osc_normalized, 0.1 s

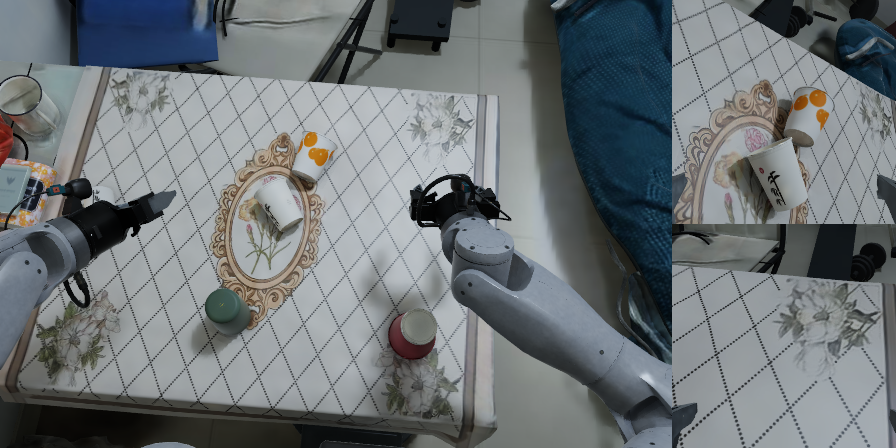R 508 -111 178, 76 9 -65, 11 -99 -1, 81. L 407 351 262, 67 -43 -61, 2 -81 59, 82. Camera 92 44 1095, 34 3 -94, 8 -100 0

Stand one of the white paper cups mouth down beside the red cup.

[0.002, 0.001, 0.006, 0.005, 0.004, 0.000, -1.00, 0.000, 0.000, 0.000, 0.000, 0.000, 0.000, -0.99]
